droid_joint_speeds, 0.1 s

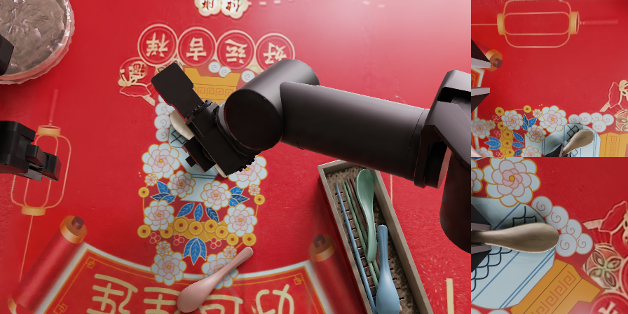R joints -69 -5 101 -68 -107 45 -36, 410 88 18, 20 19 -96, 70 -72 1, 16. L joints -52 80 -65 -108 143 59 48, 319 302 162, 0 -25 -97, 0 -97 25, 21. Camera 151 17 851, 29 2 -96, 7 -100 0

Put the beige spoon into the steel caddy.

[-0.18, -0.19, -0.19, -0.39, -0.31, 0.15, -0.34, 1.00, 0.00, 0.00, 0.00, 0.00, 0.00, 0.00, 0.00, 0.79]
